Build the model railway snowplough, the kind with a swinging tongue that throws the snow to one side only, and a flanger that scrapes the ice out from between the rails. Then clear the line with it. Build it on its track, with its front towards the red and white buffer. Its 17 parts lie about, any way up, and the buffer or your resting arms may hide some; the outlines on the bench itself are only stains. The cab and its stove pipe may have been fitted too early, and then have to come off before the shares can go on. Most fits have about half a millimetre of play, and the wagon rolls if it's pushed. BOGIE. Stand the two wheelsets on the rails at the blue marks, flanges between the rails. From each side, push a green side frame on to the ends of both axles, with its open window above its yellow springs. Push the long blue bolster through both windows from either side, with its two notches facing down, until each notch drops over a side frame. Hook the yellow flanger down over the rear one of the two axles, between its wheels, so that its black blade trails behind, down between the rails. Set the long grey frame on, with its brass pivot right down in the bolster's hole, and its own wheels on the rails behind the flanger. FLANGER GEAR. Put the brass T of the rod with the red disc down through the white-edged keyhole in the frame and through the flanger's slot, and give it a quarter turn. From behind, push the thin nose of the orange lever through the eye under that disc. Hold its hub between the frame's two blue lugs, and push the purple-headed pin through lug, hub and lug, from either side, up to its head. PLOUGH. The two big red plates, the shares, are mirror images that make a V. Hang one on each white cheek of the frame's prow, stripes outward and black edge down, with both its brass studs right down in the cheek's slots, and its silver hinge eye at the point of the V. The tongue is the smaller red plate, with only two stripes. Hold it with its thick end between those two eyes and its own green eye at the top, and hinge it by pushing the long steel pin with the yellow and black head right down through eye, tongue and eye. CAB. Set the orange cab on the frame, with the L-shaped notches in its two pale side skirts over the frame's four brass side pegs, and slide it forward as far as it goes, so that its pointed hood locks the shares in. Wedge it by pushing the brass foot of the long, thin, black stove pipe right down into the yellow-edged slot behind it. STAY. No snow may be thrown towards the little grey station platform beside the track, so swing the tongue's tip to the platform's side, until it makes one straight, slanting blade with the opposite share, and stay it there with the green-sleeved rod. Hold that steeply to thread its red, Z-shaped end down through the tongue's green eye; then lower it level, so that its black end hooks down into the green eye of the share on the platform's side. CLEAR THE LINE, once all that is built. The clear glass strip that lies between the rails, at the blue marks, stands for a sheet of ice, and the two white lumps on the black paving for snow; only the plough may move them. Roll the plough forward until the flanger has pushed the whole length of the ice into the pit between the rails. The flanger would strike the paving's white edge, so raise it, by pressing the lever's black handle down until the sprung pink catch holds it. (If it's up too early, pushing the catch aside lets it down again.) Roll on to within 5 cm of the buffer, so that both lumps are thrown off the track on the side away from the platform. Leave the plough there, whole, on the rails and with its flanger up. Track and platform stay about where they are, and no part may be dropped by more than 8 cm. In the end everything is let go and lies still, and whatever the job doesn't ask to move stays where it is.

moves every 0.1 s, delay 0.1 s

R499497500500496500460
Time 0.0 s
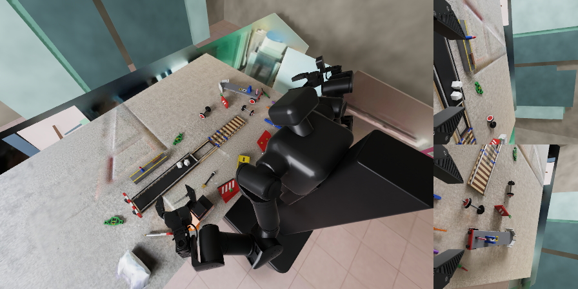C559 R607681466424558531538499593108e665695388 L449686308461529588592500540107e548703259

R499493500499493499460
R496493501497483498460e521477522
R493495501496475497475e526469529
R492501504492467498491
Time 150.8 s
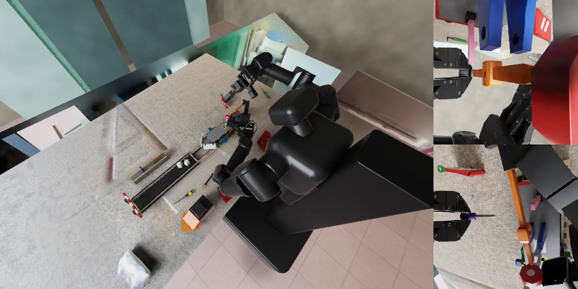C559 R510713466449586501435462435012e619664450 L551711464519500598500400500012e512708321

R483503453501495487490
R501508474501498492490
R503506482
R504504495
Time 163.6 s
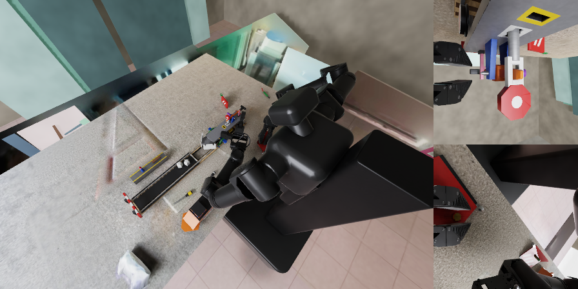C559 R573738395471571436406468507024e662647441 L543716443526499597500400499024e498705303

hold
hold
hold
R500500500501500500476
R500500500501500500476
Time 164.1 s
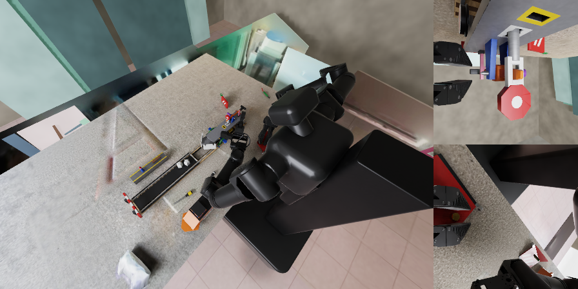C559 R572738395471571436406468507019e662647441 L543716443526499597500400499024e498705303

R500500500500500500485
R500500501500500500486
R500500500500500500486
R500500500500500500486
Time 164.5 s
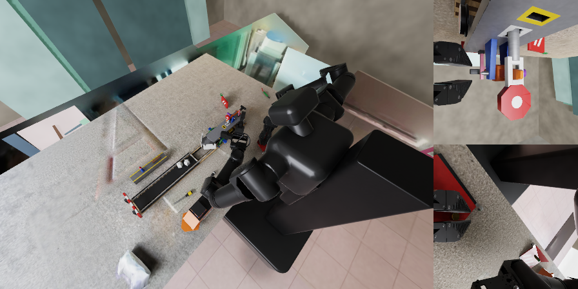C559 R572738395471572437406468507014e662647441 L543716443526499597500400499024e498705303

hold
L500495499
L500489498500500501500
L498477494501500505500
L496465490502500508500
L495458484506499523500
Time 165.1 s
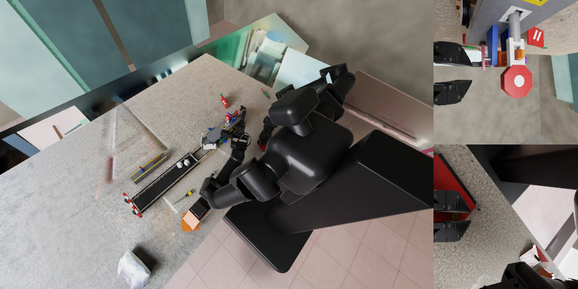C559 R572738395471572437406468507014e662647441 L543710441525500597505400499024e495704301

L495456478509498537500e479486486
L495468477510498543500e480485485
L494478478511498545500
L491488480513498546500
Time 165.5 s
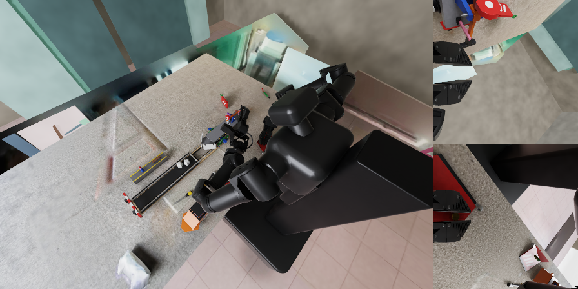C559 R572738395471572437406468507014e662647441 L541695432522500598557419487024e487698295

L490491481514499546500
R500495500 L487496482515499545500e487485481
R500490500 L485495482518499544500e491488480
R496478500501499501490 L481498483519499543500
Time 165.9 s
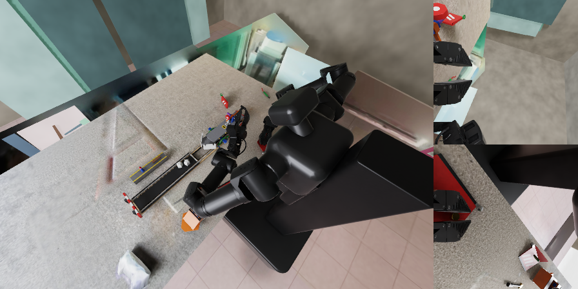C559 R573737395471571436406468507014e662646440 L538690424524491597594479475024e480690289

R492469500502499502490 L481497483521500543500
R475464497505496507490 L478495483523500542500
R461463494507492511490 L477495483524501541500e496492491
R448462489510488515490 L475495484525501541500e497494494
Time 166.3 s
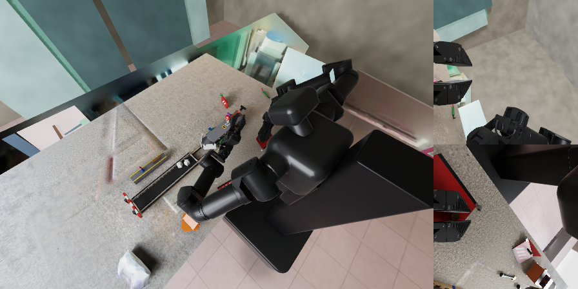C559 R567726394470573438407463501014e662643441 L532688415536477590585548478024e476685284

R443463488513487516490 L474495483526501540500
R441461485518484518490 L473493483526501540500
R442461485521482519490 L473490484526501541500
R447460486526481519490e444542509 L475489483525501541500
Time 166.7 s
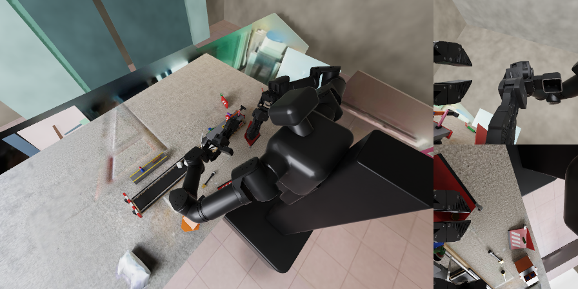C559 R545713389466579449419448472014e650655445 L525687406556472578539592504024e473680283

R452463490530481519490e436536506 L477488483525502542500e493482488
R464468492526484516490 L482487483523501541500e496483483
R475477498523488512490 L483487484521500539500
R486487501516493508490 L491492487516500533500
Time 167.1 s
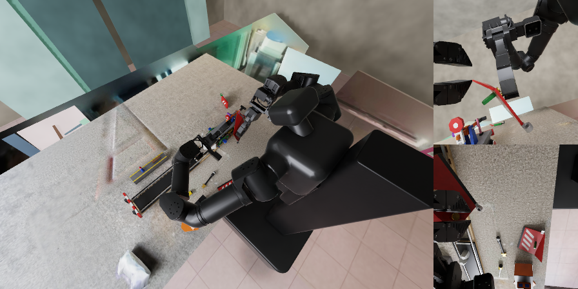C559 R529701387458587474442452434014e629667448 L517685398572488569480591536024e470672277

R492492500509496505490 L495493492513499528500
R497496500504498502490 L501496497509499518500
R499497499 L504498501505500510500
L504500502502500504500
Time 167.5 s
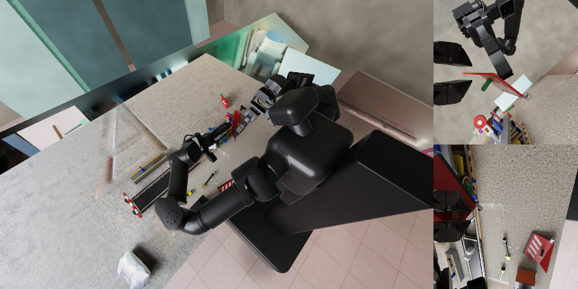C559 R526698388454587482448457426014e623667449 L515684396573503569450572549024e469665271

L500497502
L499498501
hold
L499498501
L499498501
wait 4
L503500503
L507500506
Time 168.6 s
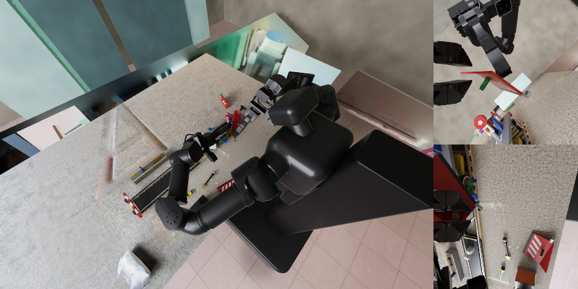C559 R526698388454587482448457426014e623667449 L516684396572504569449570550024e469665271

L513500511
L517500515499500499500
L516500514
L513502510
